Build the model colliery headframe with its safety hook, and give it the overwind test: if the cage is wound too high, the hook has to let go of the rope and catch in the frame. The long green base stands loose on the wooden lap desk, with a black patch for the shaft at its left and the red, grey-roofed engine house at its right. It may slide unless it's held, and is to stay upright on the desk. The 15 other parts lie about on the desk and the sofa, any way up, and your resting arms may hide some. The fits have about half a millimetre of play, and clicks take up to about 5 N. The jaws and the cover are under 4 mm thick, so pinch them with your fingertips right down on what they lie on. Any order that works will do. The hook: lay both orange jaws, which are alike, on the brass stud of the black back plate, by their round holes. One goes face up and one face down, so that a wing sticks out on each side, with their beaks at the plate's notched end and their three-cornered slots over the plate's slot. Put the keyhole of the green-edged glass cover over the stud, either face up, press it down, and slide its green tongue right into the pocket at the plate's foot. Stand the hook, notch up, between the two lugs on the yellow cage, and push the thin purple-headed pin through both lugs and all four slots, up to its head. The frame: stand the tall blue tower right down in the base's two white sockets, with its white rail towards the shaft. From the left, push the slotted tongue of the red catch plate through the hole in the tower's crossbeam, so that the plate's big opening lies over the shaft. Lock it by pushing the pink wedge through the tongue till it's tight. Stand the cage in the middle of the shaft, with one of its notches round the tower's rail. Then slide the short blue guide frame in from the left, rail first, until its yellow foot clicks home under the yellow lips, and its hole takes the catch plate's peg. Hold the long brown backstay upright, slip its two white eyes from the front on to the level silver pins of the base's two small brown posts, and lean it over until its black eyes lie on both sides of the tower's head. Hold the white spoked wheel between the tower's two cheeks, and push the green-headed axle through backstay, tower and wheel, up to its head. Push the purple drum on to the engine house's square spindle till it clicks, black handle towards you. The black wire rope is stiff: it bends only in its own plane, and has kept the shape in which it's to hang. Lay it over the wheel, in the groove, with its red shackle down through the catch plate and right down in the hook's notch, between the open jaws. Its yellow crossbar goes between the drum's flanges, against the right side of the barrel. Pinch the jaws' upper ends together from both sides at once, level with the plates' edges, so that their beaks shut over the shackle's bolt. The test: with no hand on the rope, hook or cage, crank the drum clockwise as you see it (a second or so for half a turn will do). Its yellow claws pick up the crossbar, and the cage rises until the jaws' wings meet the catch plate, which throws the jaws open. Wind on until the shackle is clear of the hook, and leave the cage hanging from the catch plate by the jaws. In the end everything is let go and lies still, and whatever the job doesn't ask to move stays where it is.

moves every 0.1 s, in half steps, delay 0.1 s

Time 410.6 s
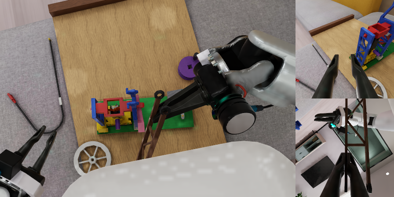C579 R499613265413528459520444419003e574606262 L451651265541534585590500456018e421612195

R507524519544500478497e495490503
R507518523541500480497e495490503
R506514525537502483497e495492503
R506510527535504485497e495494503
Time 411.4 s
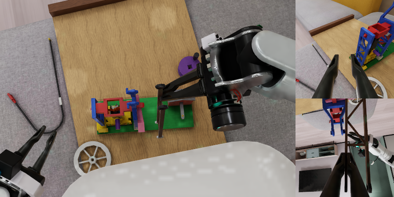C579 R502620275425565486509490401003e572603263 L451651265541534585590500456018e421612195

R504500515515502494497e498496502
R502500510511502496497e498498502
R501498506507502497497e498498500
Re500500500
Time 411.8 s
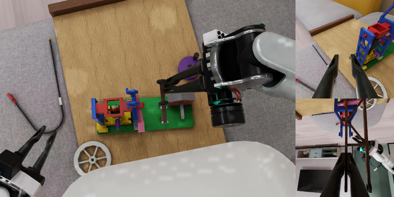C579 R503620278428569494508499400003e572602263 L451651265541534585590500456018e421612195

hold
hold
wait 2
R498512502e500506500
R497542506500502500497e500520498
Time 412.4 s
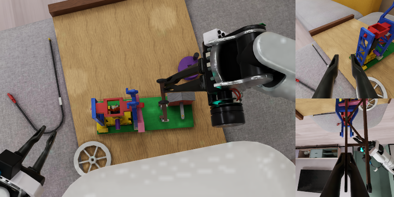C579 R503620278428569495507500400003e572603263 L451651265541534585590500456018e421612195

R499574506e503536494
R500592500e503542490
R501586492e503540490
R503560490e503526492
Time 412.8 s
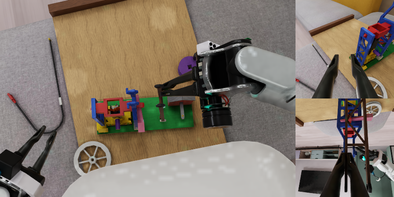C579 R503634279428569496506501400003e572609262 L451651265541534585590500456018e421612195

R503526494e503512496
R502506498
hold
hold
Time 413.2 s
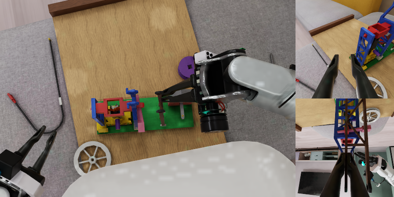C579 R503640278428569495507500400003e573612261 L451651265541534585590500456018e421612195

hold
R500504500
R500506500
R500506500
R500506500
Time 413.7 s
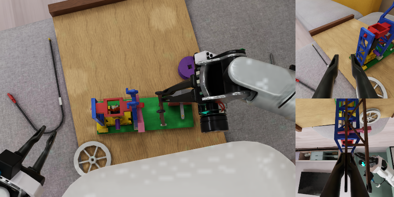C579 R503640278428569495507500400003e573612261 L451651265541534585590500456018e421612195

R498506500
R498506498
R500506498
R500506500
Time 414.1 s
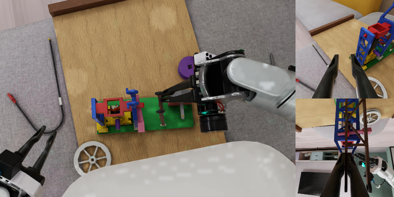C579 R503641278428569495507500400003e573612261 L451651265541534585590500456018e421612195

R500506500
R500506498
R500506498
R500506500
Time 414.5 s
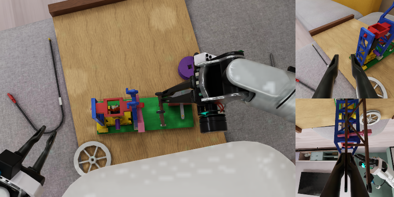C579 R503642278428569495507500400003e573613261 L451651265541534585590500456018e421612195

R500506500
R498508500
R498506498
hold
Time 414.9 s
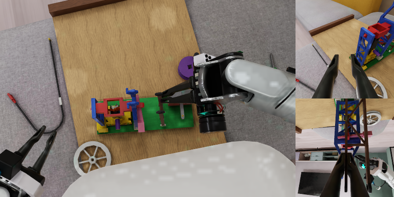C579 R503643278428569495507500400003e572613261 L451651265541534585590500456018e421612195

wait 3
R500502502
R499502504500498502497
R499502504
R499502504
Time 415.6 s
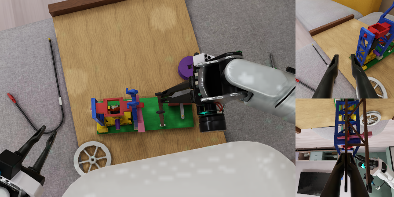C579 R503644278428569495507500400003e572613261 L451651265541534585590500456018e421612195

R499500504
R499500506
R499500506
R497498506
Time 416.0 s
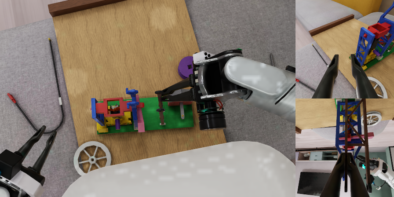C579 R503644279428569494507500400003e572614261 L451651265541534585590500456018e421612195

R497498506
R499498504
R499498504
R499498506
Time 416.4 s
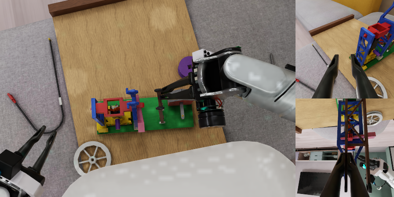C579 R503644280428569495508500400003e571614261 L451651265541534585590500456018e421612195

R499498506
R499498506
R499498506
R499498506
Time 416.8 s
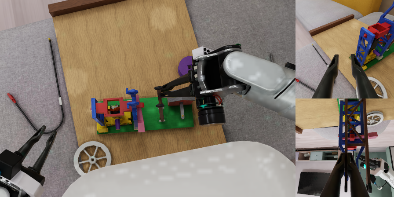C579 R503644281428569494508500400003e571613261 L451651265541534585590500456018e421612195

R499498506
R499498504
hold
hold
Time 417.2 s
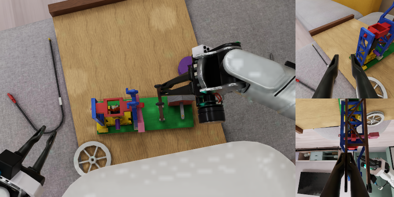C579 R503644282428569494508500400003e570613262 L451651265541534585590500456018e421612195

hold
R498500502
R494500501498500498497
R494500499
R494500499500500498497
R496500499
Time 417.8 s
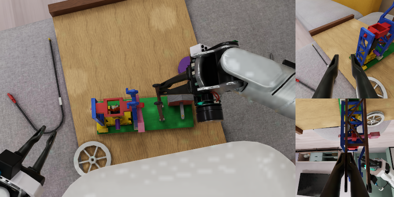C579 R502644282429570494508499400003e570613262 L451651265541534585590500456018e421612195

R494500499500500498497
R494500499
R494500499501500496497
R494500499
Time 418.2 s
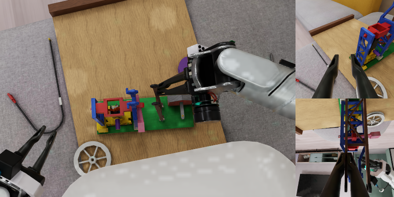C579 R501644282430571494508500400003e569613262 L451651265541534585590500456018e421612195

R494500499501500496497
R494500499
R494500501498500498497
R494500501498500498497
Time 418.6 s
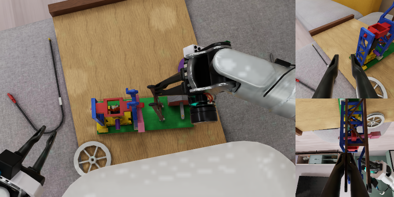C579 R500644282432573494508500400003e567613263 L451651265541534585590500456018e421612195

R494500499501500496497
R496500499
R496500499
R494500499500500498497
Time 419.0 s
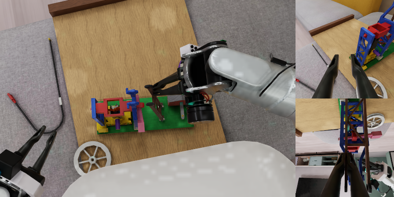C579 R499644282433574494508499400003e566613264 L451651265541534585590500456018e421612195

R494500499
R494500499501500496497
R494500499e491488505
R494500499501500496497
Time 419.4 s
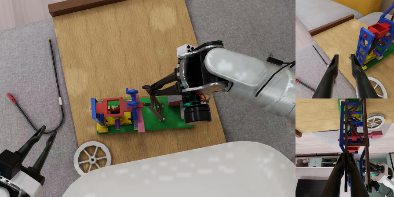C579 R498644282435576494508500400003e565612264 L451651265541534585590500456018e421612195

R494500501
R494500501500500498497
R494500499500500498497
R496498499
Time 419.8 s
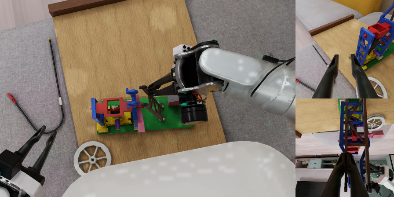C579 R497645282436577495508500400003e563611265 L451651265541534585590500456018e421612195

hold
hold
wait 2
R496500499500500498497
R494500499
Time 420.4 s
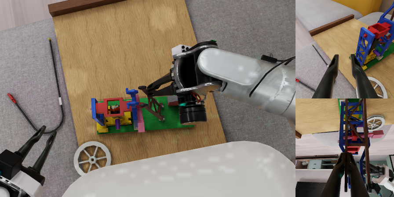C579 R497645282437578495508500400003e563611265 L451651265541534585590500456018e421612195

R494500499500500498497
R494500499
R494500499500500498497
R494500499
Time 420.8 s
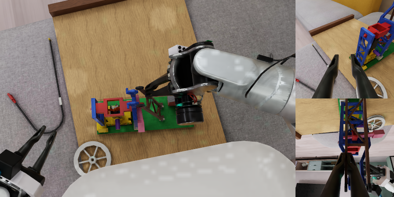C579 R496645282439579495508500400003e561611265 L451651265541534585590500456018e421612195

R494500499499500496497
R494500499
R494500499
R494500499500500498497
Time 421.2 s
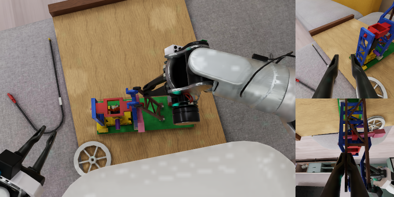C579 R495645281440580495508499400003e560610266 L451651265541534585590500456018e421612195

R496500499
R496500499
R496500499500500498497
R494500499501500496497
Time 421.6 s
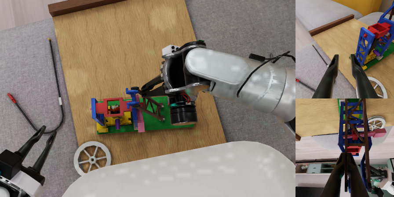C579 R494645281442581495508499400003e559610266 L451651265541534585590500456018e421612195

R494500499
R496500499
hold
hold
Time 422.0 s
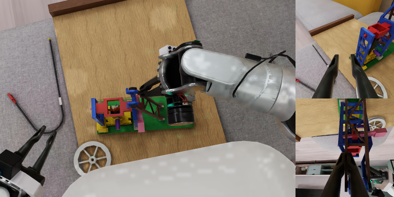C579 R494646281443582495508499400003e558610266 L451651265541534585590500456018e421612195

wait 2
R498498500500500500514
R498498500500500500509
R502500500500500498505
R504504501
R502504500
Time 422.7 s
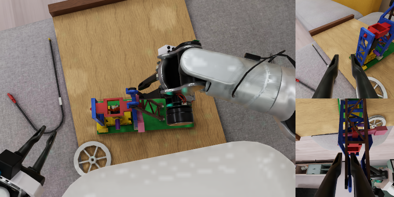C579 R493645281443582495508499400012e557610266 L451651265541534585590500456018e421612195

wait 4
R504496501
R506492501
R520472503
R532456505
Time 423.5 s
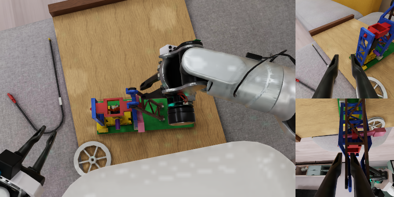C579 R495644281444582495508499400012e559609266 L451651265541534585590500456018e421612195

R553446514502500502513
R568442518502500502513
R545462513502500500508
R512486504
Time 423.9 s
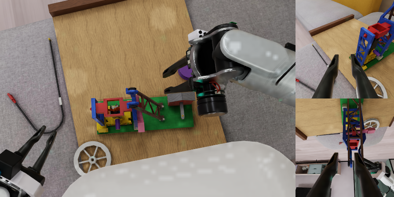C579 R505634284443582495508499400024e567604265 L451651265541534585590500456018e421612195

hold
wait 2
L500500498e500500500
L502500498502502502500e500500500
L504502499503506505500e500502500
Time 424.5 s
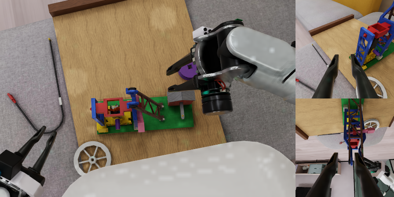C579 R506633284443582495508500400024e568603265 L451651265542534584590500456018e421612195

L507502497503508509500e500502502
L509504495504510511500e500502500
L511504496506512513500e500502502
L511506494506512515500e500504502
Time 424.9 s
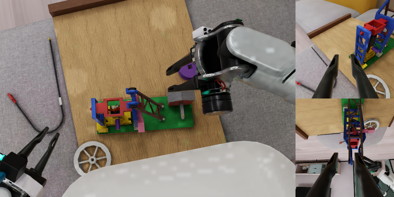C579 R506633284443582495508500400024e568603265 L452651264545534583586508450018e421612195

L513508492508514517500e500504502
L515508492509518518500e502504502
L515510492509520520500e502504502
L516512490509520524500e502504502
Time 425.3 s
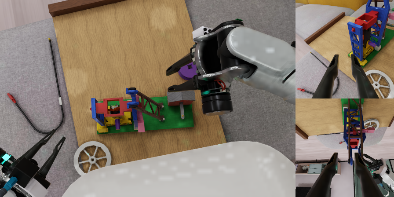C579 R506633284443582495508500400024e568603265 L455653263550535579578522441018e422613196

L516514486510522526500e502504502
L518514487512524526500e502504502
L518516487512524526500e502506502
L517518484512526528500e502506502
